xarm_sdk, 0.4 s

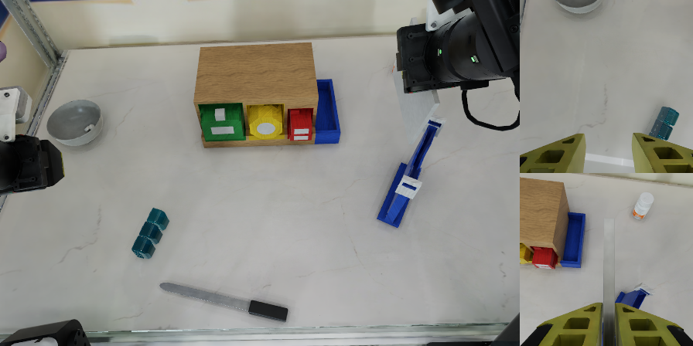R 315 -175 309, 70 -6 -71, 4 -99 11, 6. L 238 342 211, 50 8 -86, 15 -99 -1, 29. Camera -41 14 619, 54 4 -84, -1 -100 -5
right.set_servo_cartesian([314.7, -175.0, 308.9, 170.9, -44.1, 8.4])
right.set_gripper_position(54)
left.set_servo_cartesian([238.3, 341.7, 211.3, -179.7, -30.1, 8.6])
left.set_gripper_position(264)

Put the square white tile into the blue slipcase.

right.set_servo_cartesian([299.5, -216.1, 294.8, 178.3, -34.9, -16.5])
right.set_gripper_position(0)
left.set_servo_cartesian([238.2, 341.6, 211.3, -179.6, -30.1, 8.6])
left.set_gripper_position(275)
